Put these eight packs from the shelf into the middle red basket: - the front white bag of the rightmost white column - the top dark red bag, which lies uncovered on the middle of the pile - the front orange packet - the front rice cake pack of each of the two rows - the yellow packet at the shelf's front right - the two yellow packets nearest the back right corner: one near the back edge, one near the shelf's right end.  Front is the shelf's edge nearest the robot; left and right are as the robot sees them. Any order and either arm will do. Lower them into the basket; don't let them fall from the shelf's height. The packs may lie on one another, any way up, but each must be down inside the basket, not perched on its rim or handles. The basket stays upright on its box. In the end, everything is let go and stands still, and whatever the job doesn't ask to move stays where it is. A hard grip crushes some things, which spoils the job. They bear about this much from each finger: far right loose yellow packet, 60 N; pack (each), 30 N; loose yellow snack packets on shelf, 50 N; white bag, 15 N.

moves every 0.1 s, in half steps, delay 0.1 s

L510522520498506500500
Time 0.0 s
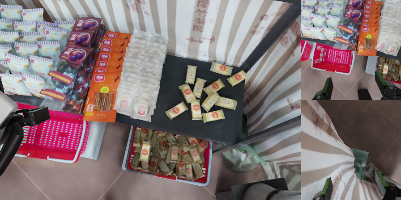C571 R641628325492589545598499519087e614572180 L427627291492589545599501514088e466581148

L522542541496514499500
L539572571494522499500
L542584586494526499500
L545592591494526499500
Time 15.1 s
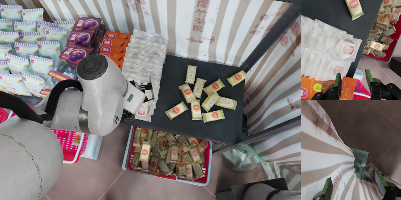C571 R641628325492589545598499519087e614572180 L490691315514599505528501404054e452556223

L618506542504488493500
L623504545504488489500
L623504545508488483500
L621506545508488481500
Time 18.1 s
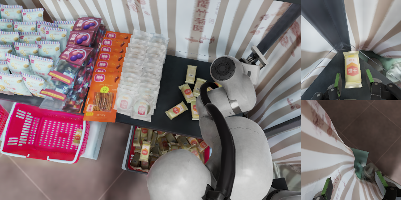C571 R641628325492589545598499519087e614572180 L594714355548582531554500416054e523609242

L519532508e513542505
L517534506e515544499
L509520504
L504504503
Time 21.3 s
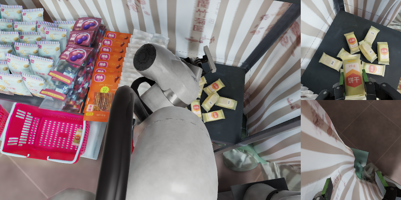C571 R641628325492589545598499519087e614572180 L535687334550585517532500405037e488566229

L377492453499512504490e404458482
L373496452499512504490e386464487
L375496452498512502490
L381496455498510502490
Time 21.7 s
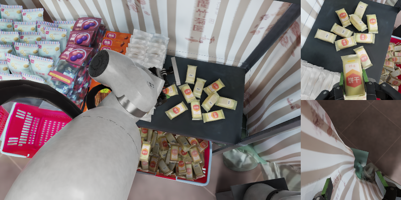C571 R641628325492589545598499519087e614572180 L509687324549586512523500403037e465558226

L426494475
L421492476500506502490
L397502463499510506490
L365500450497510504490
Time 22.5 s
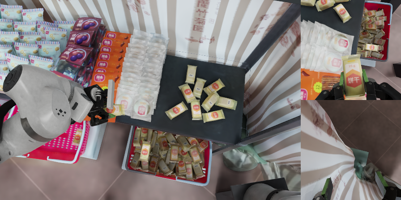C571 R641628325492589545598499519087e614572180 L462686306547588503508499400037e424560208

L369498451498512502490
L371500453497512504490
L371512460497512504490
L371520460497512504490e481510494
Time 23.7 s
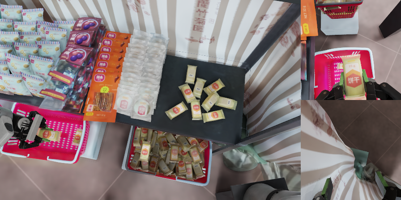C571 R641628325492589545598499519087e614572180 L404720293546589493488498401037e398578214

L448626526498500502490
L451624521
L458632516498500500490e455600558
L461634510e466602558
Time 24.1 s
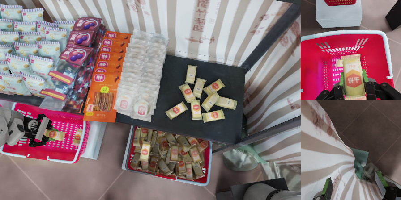C571 R641628325492589545598499519087e614572180 L397748297547588492487497401037e383601225

L462632509
L465630503
L466634497
L470622498
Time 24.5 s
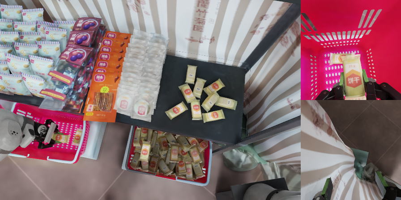C571 R641628325492589545598499519087e614572180 L392776297547588491487497401037e378623234

L471606500
L475576501
L480560500
L486528499
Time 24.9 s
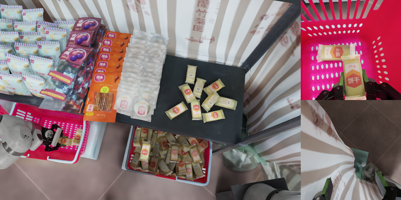C571 R641628325492589545598499519087e614572180 L390794297547588491487497401037e378639237

L486506499
L486494499498500502514
L486494497498500502512
L488496498500498502512
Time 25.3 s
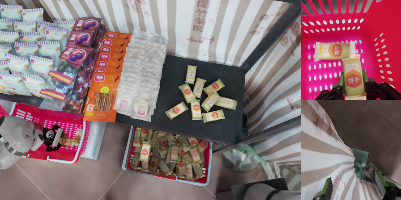C571 R641628325492589545598499519087e614572180 L390795297547588491487497401043e378641238

L488496500500498502506
L493498496e503494507
hold
hold
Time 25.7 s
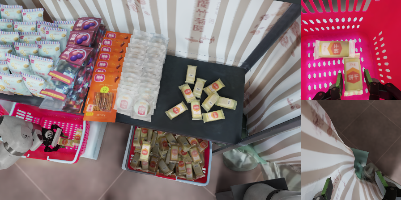C571 R641628325492589545598499519087e614572180 L389795297546588491487496401049e378641238

hold
hold
hold
hold
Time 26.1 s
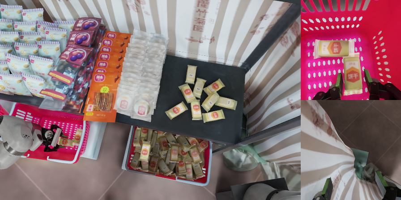C571 R641628325492589545598499519087e614572180 L388795297546588491487496401049e378638238

hold
L502468502
L504436503
L508388502
L508368500
L511362498
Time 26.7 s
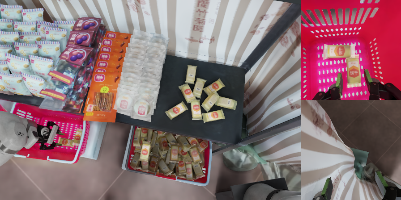C571 R641628325492589545598499519087e614572180 L389776298546589491487496401049e379624235

L511366498
L517370495500500498506
L522368492500498498506
L530368482e549388461
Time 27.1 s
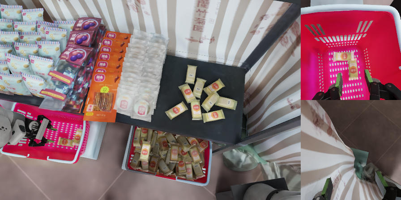C571 R641628325492589545598499519087e614572180 L392748298546588491488497401055e384600228

L538370475498498500500e561388461
L544374472498498500500
L544374472500496500500
L553380470
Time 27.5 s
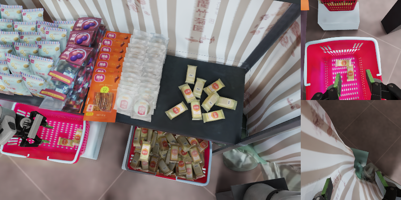C571 R641628325492589545598499519087e614572180 L400721293546588492490496401055e400578220

L563382472500496500500
L583396484499494504500
L596406491499494506500e804412588
L615432497498496508500e875462621
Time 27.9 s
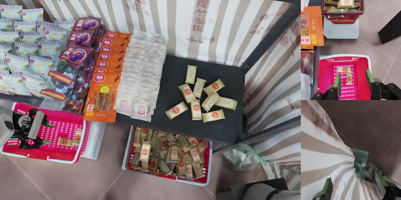C571 R641628325492589545598499519087e614572180 L414700289544589493494495400055e431562219

L637440509500494510500e871508584
L667454530505494515500e818536512
L676464540511492518500e756546444
L672476537509492516500e678546410
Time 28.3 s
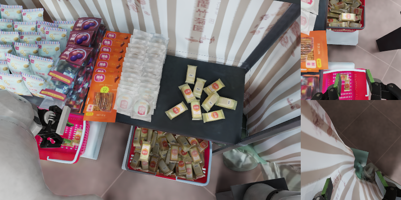C571 R641628325492589545598499519087e614572180 L440693292537593493498493400055e477561225

L655490530505492513500e611538408
L634498525501494506500
L622500525500494502500
L627498526498494500500
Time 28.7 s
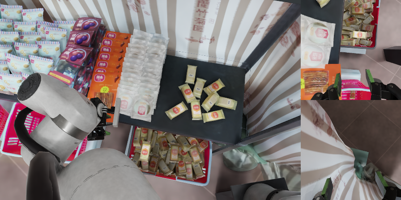C571 R641628325492589545598499519087e614572180 L470691298531595497503495400055e499568209

L631498527498494498500
L631498527497494493500e492494488
L627498528498494489500e480486506
L631498527497494487500
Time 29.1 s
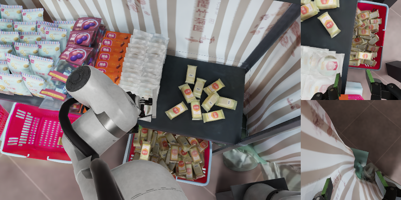C571 R641628325492589545598499519087e614572180 L498690303536593497507494400055e501569205

L631500527497494487500
L633506527498494487500
L631512529498494487500
L628528524498494491500
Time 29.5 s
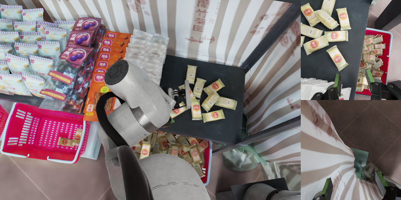C571 R641628325492589545598499519087e614572180 L526691308544590497511492401055e502570209

L627538526497496493500
L622554523499496496500
L616562522
L591554516498496500500
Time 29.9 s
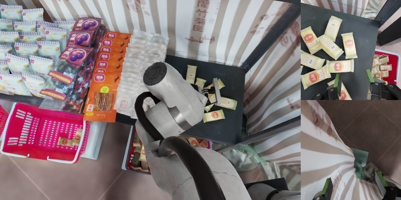C571 R641628325492589545598499519087e614572180 L551702312547588498514490401055e511578214

L569542514
L531518506
L512504502
L502496500
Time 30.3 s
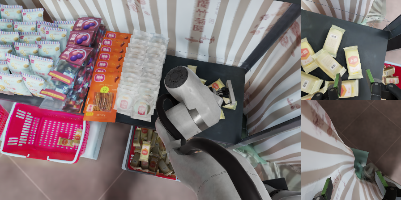C571 R641628325492589545598499519087e614572180 L559708314547588498516490402055e518586216

L504496499
L505498497
L505498497
L502498498
hold
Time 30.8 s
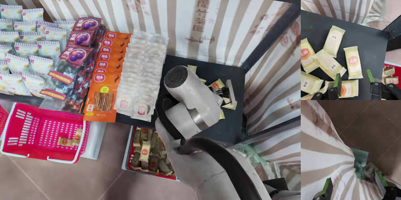C571 R641628325492589545598499519087e614572180 L560707314547588498515489402055e518586215

hold
L523514497505496515500
L546528495508492532500
L560542494511492535500
L547548499509494528500
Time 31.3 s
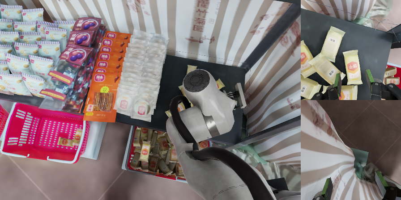C571 R641628325492589545598499519087e614572180 L568712312531595504520497402055e522592211

L518546510503496515500
L516542509
L507526506
L501510504
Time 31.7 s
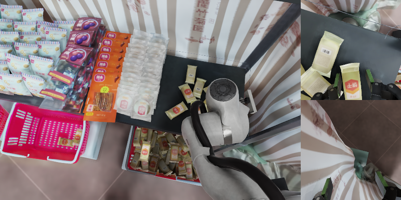C571 R641628325492589545598499519087e614572180 L571721313525597505522500402055e527600209

L502496500500500500460
L500498500500500500460
L500500500500500500460
L500500500500500500460
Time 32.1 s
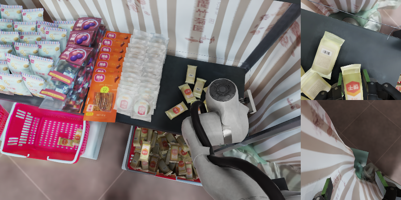C571 R641628325492589545598499519087e614572180 L571720313525597505522500402036e528601209

L500500500500500500465
L500500500500500500465
L500500500500500500465
hold
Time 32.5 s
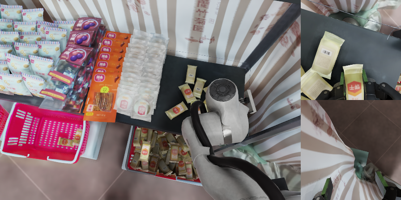C571 R641628325492589545598499519087e614572180 L571720313525597505522500402035e527600209

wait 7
L492470498
L487438495
L456420487499502504490
L428426481498504510490
L396440479497504516490
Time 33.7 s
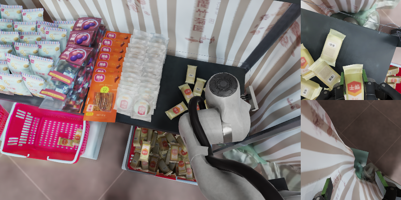C571 R641628325492589545598499519087e614572180 L563707312522597505521501402035e523592205

L386440477496506518490
L376442477494506517490
L377444475494508517490
L376452477497508516490
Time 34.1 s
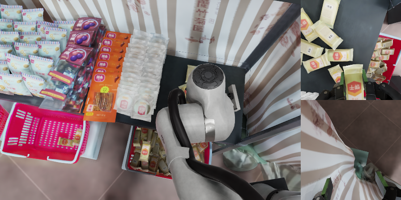C571 R641628325492589545598499519087e614572180 L538694308509600502516500401035e515583198

L377458475497508516490
L373468474498508512490
L372474476498508508490
L370488476499510504490
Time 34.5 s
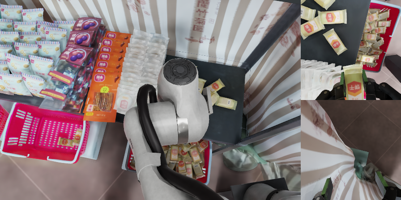C571 R641628325492589545598499519087e614572180 L511687304501600500511500401035e509578192

L369496473500510502490
L370498478500510500490
L368500477500510500490e466470507
L370502478500510500490e464468515
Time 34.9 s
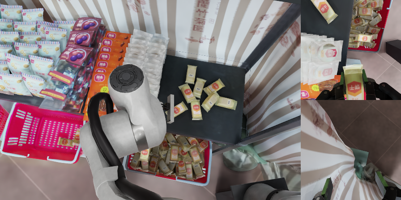C571 R641628325492589545598499519087e614572180 L483686299500600500504500400035e505574191

L370502478500510500490
L370502478500510500490
L369502480498510502490
L367504479498510500490
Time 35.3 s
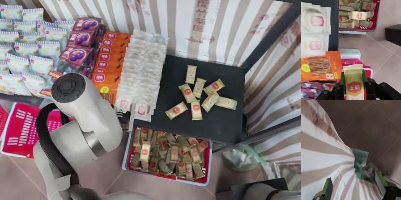C571 R641628325492589545598499519087e614572180 L455686294500600500497500400035e499569196

L369504482500510500490
L369516484500510498490e432456566
L373526484499510496490e405450577
L379552494500508488490
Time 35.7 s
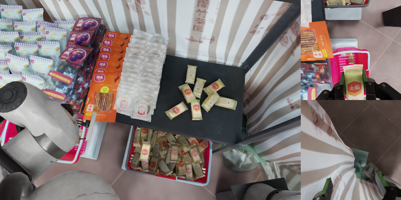C571 R641628325492589545598499519087e614572180 L428688290501600500491500400035e485563209

L384566501501508484490
L406592510502508480490
L421606517502506478490
L446620526505504475490
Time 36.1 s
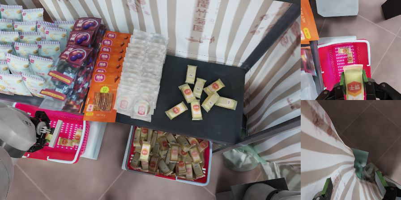C571 R641628325492589545598499519087e614572180 L407706290516599501487503401035e446560223

L455626530506502473490
L465632530504502472490
L467630530504502472490e349622539
L472622535503504476490e389622543
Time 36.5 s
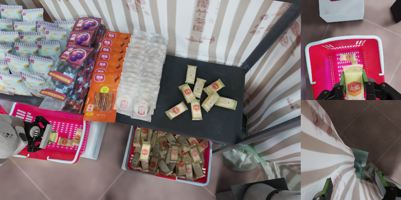C571 R641628325492589545598499519087e614572180 L400734294537593504488509401035e401579228

L474622538502504478490
L479626543501502486490
L481628543502500492490
L490624549
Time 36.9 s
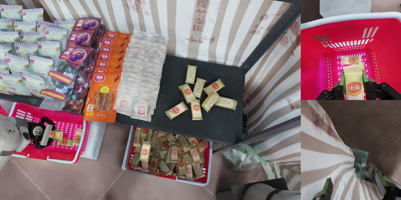C571 R641628325492589545598499519087e614572180 L396760301548588504488511401035e385606236

L492626551e479630543
L491616543e487622532
L490602537
L491574523
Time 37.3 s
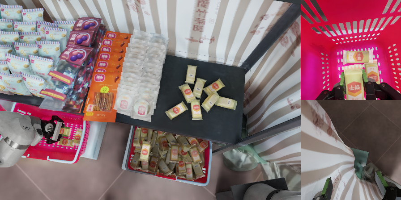C571 R641628325492589545598499519087e614572180 L395784309548588505488512401035e382628244

L499560514
L499530506
L497510504
L497496504502500500514
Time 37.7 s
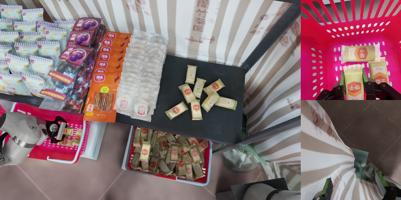C571 R641628325492589545598499519087e614572180 L394792310547588504488511401035e382637247

L503496505502500498512
L505498503502500498512
L503498505502500498506
hold
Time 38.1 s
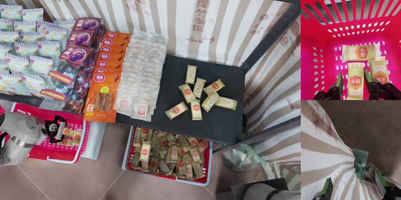C571 R641628325492589545598499519087e614572180 L394792311548588505488512402047e382637246

hold
hold
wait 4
L500472492
L502442482
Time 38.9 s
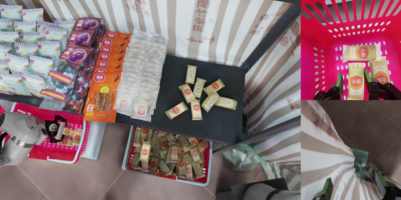C571 R641628325492589545598499519087e614572180 L394791311548587505488513402047e382633244

L502398468
L504378462
L506370460
L508374461
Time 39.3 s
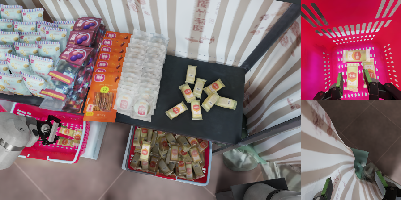C571 R641628325492589545598499519087e614572180 L394767305548588505487513402047e382614237

L509374465503492496500
L509372467505486495500
L510370471512474490500
L511370478517464485500e524426370
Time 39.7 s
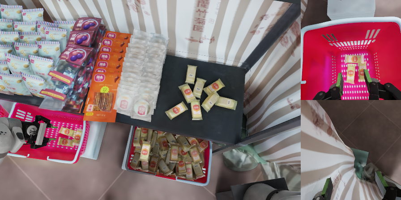C571 R641628325492589545598499519087e614572180 L395741299550586514499517401047e386594220

L513370486524458482500e528444353
L513372488526452481500
L529374496519456488500
L545376501512460492500
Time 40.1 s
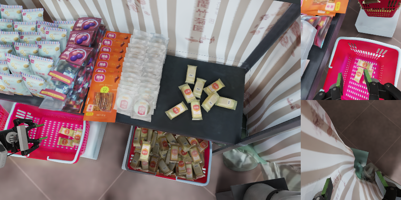C571 R641628325492589545598499519087e614572180 L396714297550574545534531411047e396580196

L571392514491472504505
L586408519479482512505
L606438530461498521511e633404570
L613452535452506525507
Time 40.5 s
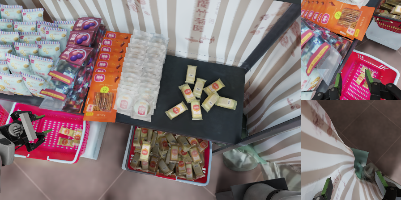C571 R641628325492589545598499519087e614572180 L412694302539582543543525413054e417566194

L618468534443512529511e629440598
L621476535438516532505e616460603
L623480537438518534511e602478611
L610482539443516531507
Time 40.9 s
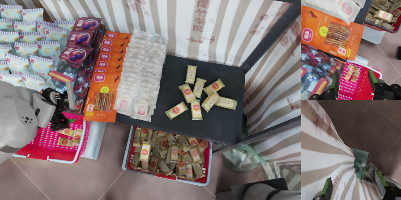C571 R641628325492589545598499519087e614572180 L438688310521598503529496404065e439557212

L601490533458508526512
L610498531470504527506
L620516520491496527507
L618528514505490526500
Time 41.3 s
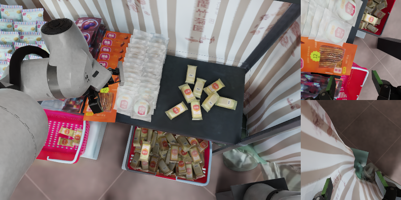C571 R641628325492589545598499519087e614572180 L462687318501598481528481406077e455557227

L608542502528484522500
L605552495543478521500
L593558484552476517500
L566548487546480513500
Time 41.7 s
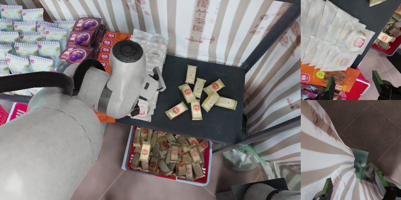C571 R641628325492589545598499519087e614572180 L485696318488599506542511410079e462557228

L542534492535486507500
L542534492531486506500
L543534490531486506500
L523522497519492506500
